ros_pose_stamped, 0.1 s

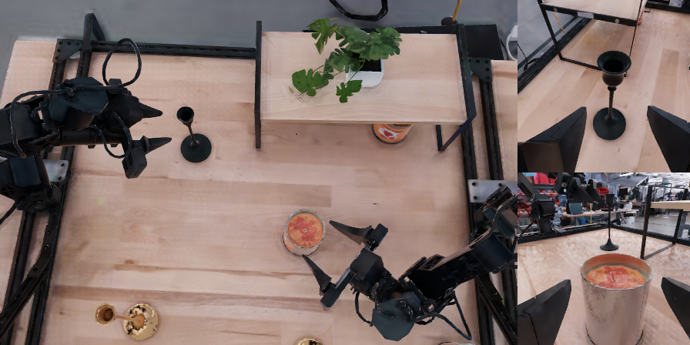R -78 -106 88, 60 80 -10, 80 -60 1, 79. L 111 205 154, 32 -76 -57, -92 -40 1, 53. Camera -263 0 999, 33 2 -94, 5 -100 0
right_pose: {position: {x: -0.0776, y: -0.1063, z: 0.0876}, orientation: {x: -0.663, y: -0.334, z: -0.599, w: 0.298}}
right_gripper: {position: 0.0789}
left_pose: {position: {x: 0.1106, y: 0.2053, z: 0.1537}, orientation: {x: 0.741, y: -0.486, z: 0.386, w: 0.257}}
left_gripper: {position: 0.0533}

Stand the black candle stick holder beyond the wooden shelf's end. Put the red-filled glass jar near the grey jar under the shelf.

right_pose: {position: {x: -0.0772, y: -0.1062, z: 0.0859}, orientation: {x: -0.664, y: -0.335, z: -0.599, w: 0.297}}
right_gripper: {position: 0.0798}
left_pose: {position: {x: 0.1104, y: 0.2053, z: 0.1524}, orientation: {x: 0.739, y: -0.488, z: 0.386, w: 0.258}}
left_gripper: {position: 0.0528}
